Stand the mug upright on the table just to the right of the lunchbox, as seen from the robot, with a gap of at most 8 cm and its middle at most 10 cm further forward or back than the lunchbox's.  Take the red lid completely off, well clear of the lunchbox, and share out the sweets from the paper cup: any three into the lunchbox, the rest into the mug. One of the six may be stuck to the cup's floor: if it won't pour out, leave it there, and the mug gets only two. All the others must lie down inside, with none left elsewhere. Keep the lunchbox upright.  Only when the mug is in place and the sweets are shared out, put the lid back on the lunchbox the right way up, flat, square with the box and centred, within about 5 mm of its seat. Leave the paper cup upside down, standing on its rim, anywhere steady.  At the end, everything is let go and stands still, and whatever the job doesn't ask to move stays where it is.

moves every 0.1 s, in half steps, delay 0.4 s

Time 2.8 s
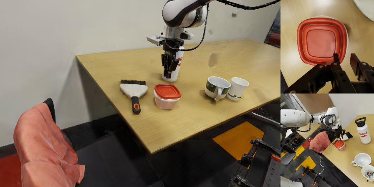C533 R545602453505598481472520594026e604484377

R498494500
R498496500
R498496500
R498496500
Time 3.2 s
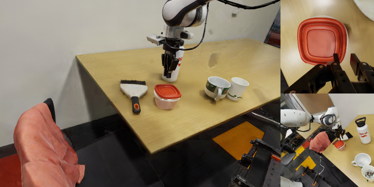C533 R545602453506598481473520594026e604484376

R498496500
hold
hold
hold
hold
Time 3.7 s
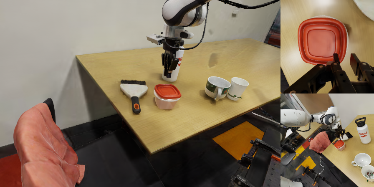C533 R545601452506598480473520594026e603484376

hold
hold
hold
hold
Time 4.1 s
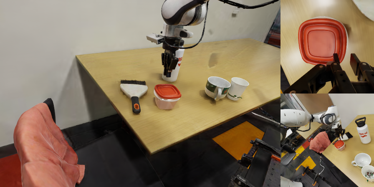C533 R545601453506598480474521594026e603485376

R498506498
R496510498
R496512498
R494516501500498502500
R492518501
R492516503
R490518503502496502500
R488520505
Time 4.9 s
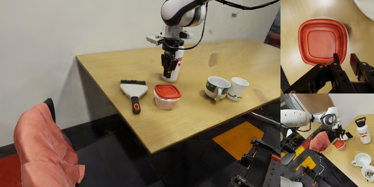C533 R545602452506598479474522594026e603485377

R488518505
R489520507
R489520509504496502500
R491518511504496502500
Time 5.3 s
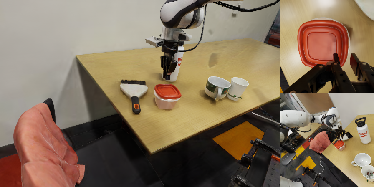C533 R544604451507597479474522594026e602487377

R491520511504496502500
R493522511504496502500
R493522511504496504500
R495522513504496504500
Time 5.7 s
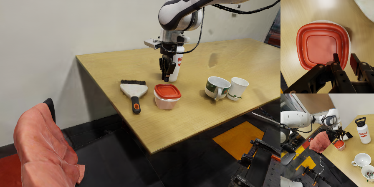C533 R543606451507597478473523594026e601488377

R495520513504496504500
R495520513504496504500
R495520513504496504500
R495520513504496504500
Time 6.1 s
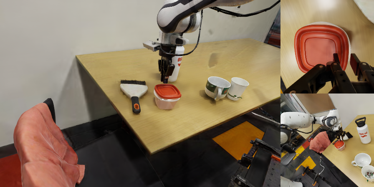C533 R543609451507597478473523593026e601490378

R495520513504496504500
R495520513506494503500
R497520512506494503500
R497520510504494502500
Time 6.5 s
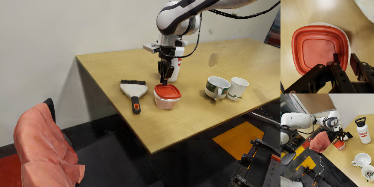C533 R543611451507597478473523593026e600492378

R497522510504494502500
R497526508504494502500
R499526508504494502500
R499526506504494502500
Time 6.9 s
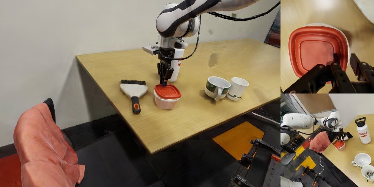C533 R542613451507597478473523594026e600493379

R499526506504494502500
R498526504504494502500
R498526504504494502500
R500526504504494502500
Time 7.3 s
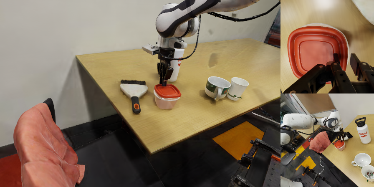C533 R542613452507597478473523594026e600493379

R500500500500500500500
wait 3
R500502500500500500475
R500500500500500500475
R500500500500500500478
R500502500500500500488
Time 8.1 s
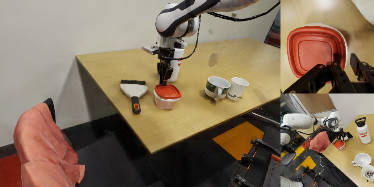C533 R542613452507597478473523594026e600493379

R500502500500500500490
R500502500500500500490
R500502500500500500490
hold
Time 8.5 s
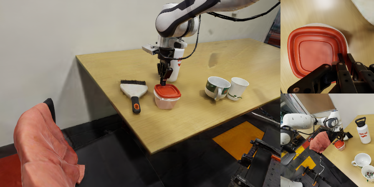C533 R542613452507597478473523594011e600493379

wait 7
R500484500
R500466500
R500448500
R502434498
R533434493
R563442489
R567458485
R584472477
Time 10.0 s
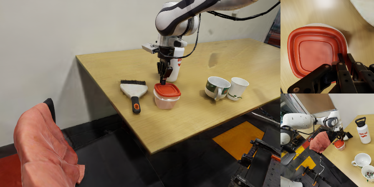C533 R542611452507597478473523594011e600493379

R592482474
R602488473500494504490
R606488473501494506490
R608486471503494506490
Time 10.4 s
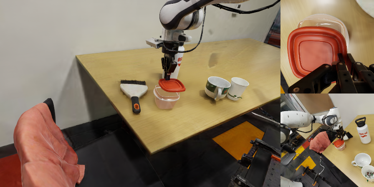C533 R547605453508597478476523594011e602488377

R605484469503494506490
R603486467503494506490
R601488467503494506490
R599490468503494506490
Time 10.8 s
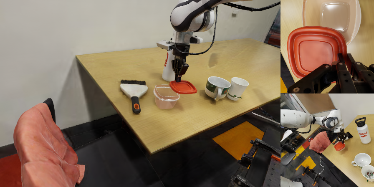C533 R561606452509597477476524594011e607482377

R585514471503494506490
R572536472503494506490
R556550474503494506490
R538564478503494506490
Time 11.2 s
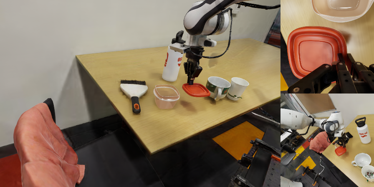C533 R576607451509597477476525594011e612476375

R523568486503494506490
R513566491503492506490
R508558495503492506490
R504544498505492506490
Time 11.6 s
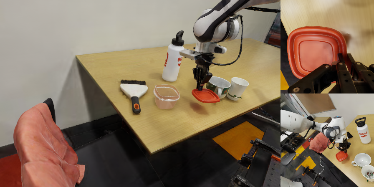C533 R588613448509597477477525594011e616475376

R502534502505494506490
R500526502505494506490
R500520504503494506490
R498518504503494506490
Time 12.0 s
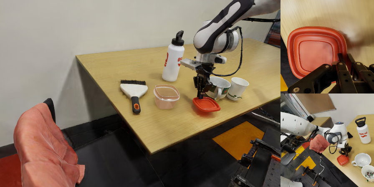C533 R590623446509597477476525594011e615479379

R497516506503494506490
R497516506503494506490
R497518506503494506490
R497512506503494506490
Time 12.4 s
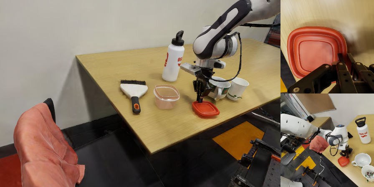C533 R591628446509597477477525594011e615482380

R497506506503494506490
R497502506505492506490
R496500504505492506515
R496500504503494506515
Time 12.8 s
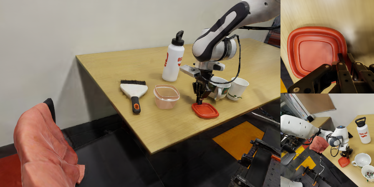C533 R591631446509597477477525594011e615484381

R496500502503494506515
R496498502503494506506
R496498502503494506500
R496498502503494506500
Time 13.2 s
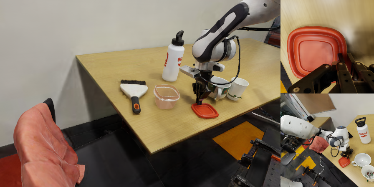C533 R591631446509597477477524594015e615484381

R496498502503494506500
R496498502503494506500
R498498502503494506500
hold
R497498494
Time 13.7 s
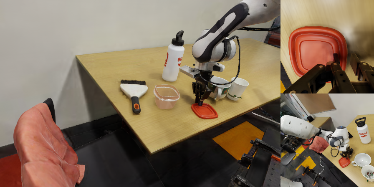C533 R591631446509597477476524594026e615484381

R497498492
R495498490
R495498490
R495498490
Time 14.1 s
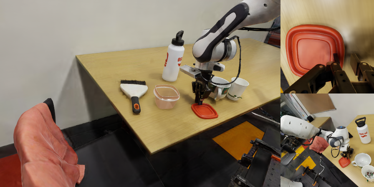C533 R591631447508597479474523594026e615484381

R495498492
R497498492
R497496492
R497496492
R497496492
R497496492
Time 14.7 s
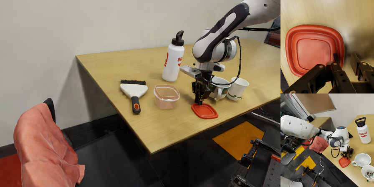C533 R591631447508597479473523594026e615484381

R497496492
R499496492
R501496494
R502496496
R502496498
R502496500
R502496500
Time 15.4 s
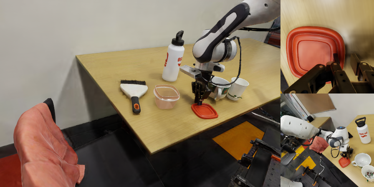C533 R591631447507597479473522594026e615484381

R502496500
R502496500
R502496502
R502496502
R502496502
R502496502
R502496502
R502496502
R502456502
R502416502
R502380500
R503358494
R528364497500494500515
R553380503504488502515
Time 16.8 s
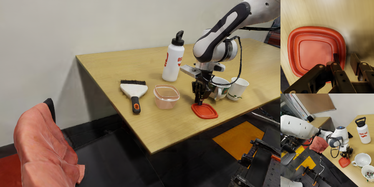C533 R591630447506598479473522594026e616482380

R579424510506484503512
R598462514508480503500
R605490521510478503500
R576504518508484501500
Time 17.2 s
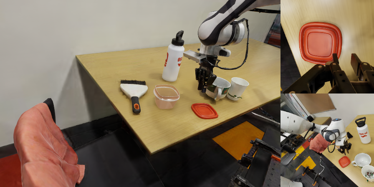C533 R591611449506598482471519594033e619472374

R571506523510482501500
R571502529512480501500
R578498532514478501500
R569496527510482501500
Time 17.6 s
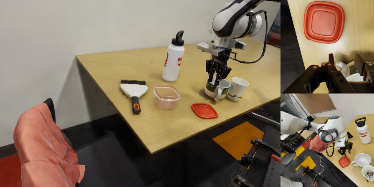C533 R604604452503599486462514591041e625465370

R563496524510484499500
R552496521508486499500
R544498520508488499500
R540498518508488499500
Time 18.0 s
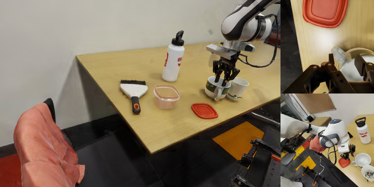C533 R614605456502600492454508588041e629465370

R534498517506490499500
R528498513504492500500
R523498512504494500500
R519498512504494500500
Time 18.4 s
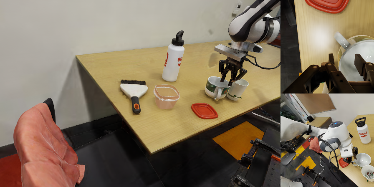C533 R622604458501600496448504585041e632464370

R519498512504494500500
R517498512504494502500
R513498509
R507498507
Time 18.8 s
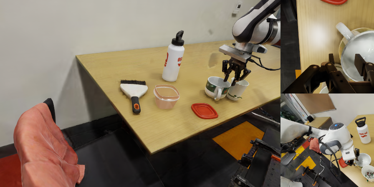C533 R626604460500600498445502583041e634464371

R501498506
R496498504
R494498505
R496498504
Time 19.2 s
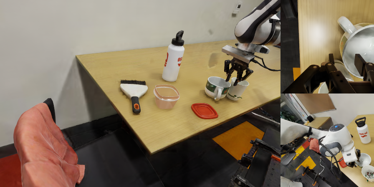C533 R629604461500600499443501582041e635464371

R496498504
R498498504
R498498504
R498498504
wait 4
R498512504
R499526506
R499540506
R499552506
R499554506
R499550508
R499542510
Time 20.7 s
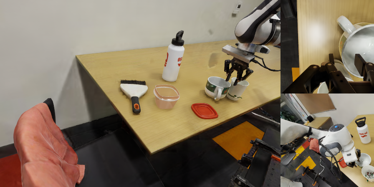C533 R629605461500600500442500582041e635464371

R499536512
R499534514
R499534514
R500534516
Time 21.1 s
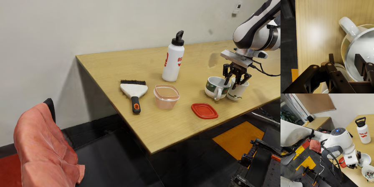C533 R629610460499600500442500582041e635467373

R500530516
R500524516
R499518514
R499516514
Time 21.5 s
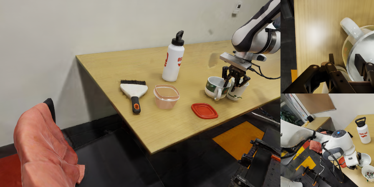C533 R629613460499600500442500582041e635468375

R499514514
R499514514500500498460
R499514514500500498460
R499516512500500498463
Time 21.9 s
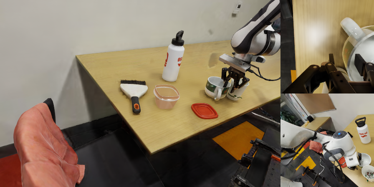C533 R629615460499600500442500582041e635470375

R499516512500500498472
R499516512500500498482
R499516510500500498492
R499516510500500498492
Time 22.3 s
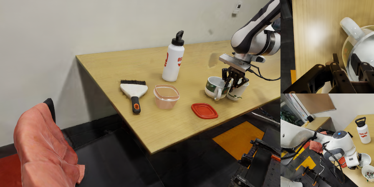C533 R629615460499600500442500582023e635470375

R499516510500500498492
R499516510
R499516510
R499516510
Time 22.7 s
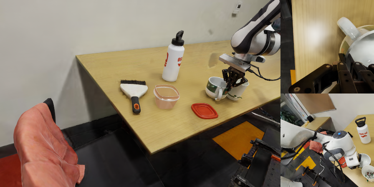C533 R629615461499600500442499582008e635470376

R501514508
R500514504
R500514500
R502514498
R502514498
R502514498
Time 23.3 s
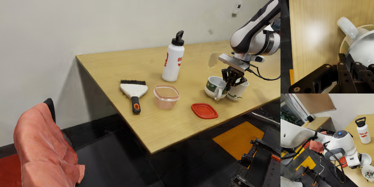C533 R628615462499600501442499582008e635470376

R502514498
R502514498
R502514498
R498490496
R496466496
R466462498
R437458496
R427458495
R417460495
R417462495
R421466496498506498492
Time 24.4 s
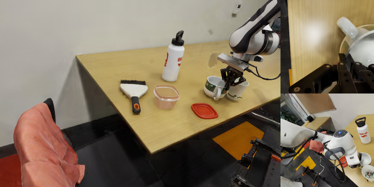C533 R626615462499600501441499581008e634470376

R419468496498506498492
R417472498498506498492
R420474500498506498492
R418476502498506498492
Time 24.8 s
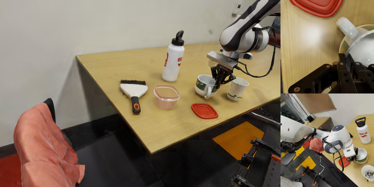C533 R612613462499600501440499580008e628470375

R416478503498506498492
R418478504498506498492
R426482504500506498492
R438484504500506498492
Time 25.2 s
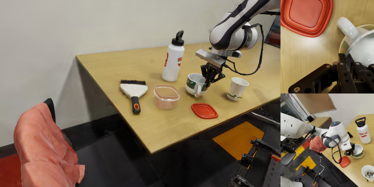C533 R599613461499600501440499580008e623471375

R452486505500506498492
R464486506498506498492
R477482506498506496492
R488486505498506496492
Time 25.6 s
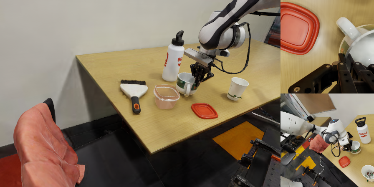C533 R585614461499600500441499580008e617474375

R496492504
R502498502
R504502500
R504508500
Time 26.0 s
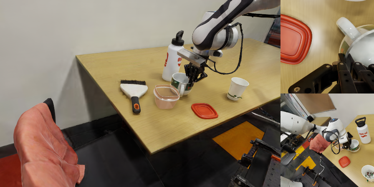C533 R579615461499600500441499581009e614476376

R504512500
R504512500
R504512500
R504512498
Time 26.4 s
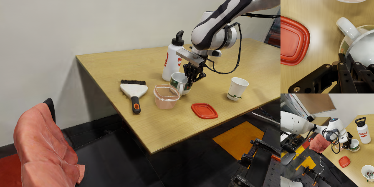C533 R578615462499600501441499581008e614476376

R506512497
R506512497498504496524
R506512497498504496524
R506512497498504496523
R504504500500504498513
R504494502
R504488502
R504488502
